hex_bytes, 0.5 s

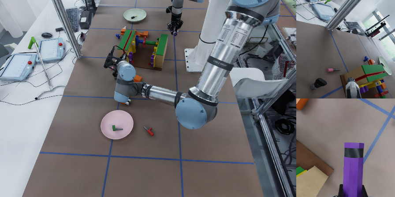R 207 905 1303, -2 100 -1, 91 3 42, 31. L -185 796 841, -29 54 79, 43 -67 61, 11. Camera 1026, 0 82 58, 100 0 0

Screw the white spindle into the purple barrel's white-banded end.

7E97A07618067FB801FFE7EA8288097C282C78DFFF
